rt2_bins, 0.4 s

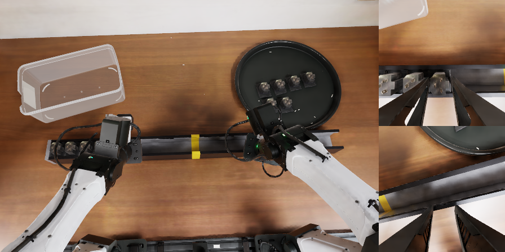R 262 -177 72, 23 -4 -97, -27 -96 -2, 42. L 293 200 75, 48 1 -88, 0 -100 -1, 39. Camera 66 24 792, 36 -1 -93, -4 -100 -1

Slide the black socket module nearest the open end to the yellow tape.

0 128 128 128 128 128 128 138 132 121 134 117 122 133 183
